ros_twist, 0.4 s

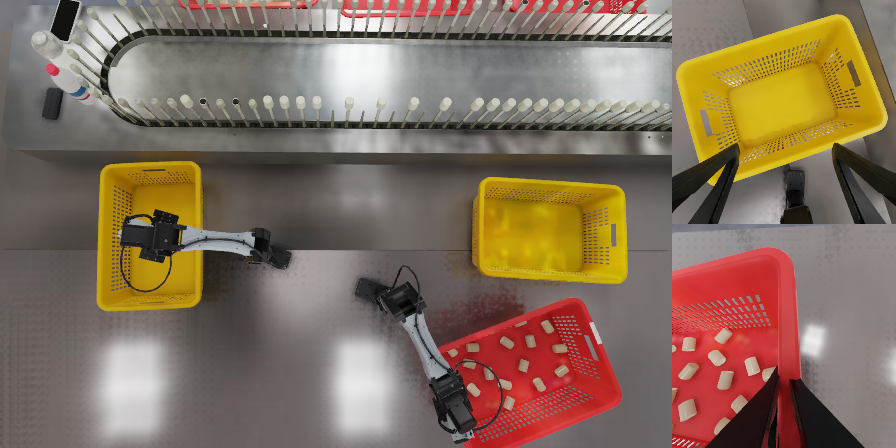R -265 -535 239, -39 -53 -75, -63 75 -21, 9. L -59 507 320, -3 48 -88, 100 7 1, 98. Camera -1 -17 1532, 13 2 -99, 33 -94 2

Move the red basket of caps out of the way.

right_twist: {linear: {x: -0.038, y: -0.005, z: -0.116}, angular: {x: 0.01, y: -0.01, z: 0.05}}
right_gripper: {position: 0.000}
left_twist: {linear: {x: 0.000, y: 0.000, z: 0.000}, angular: {x: 0.00, y: 0.00, z: 0.00}}
left_gripper: {position: 0.098}
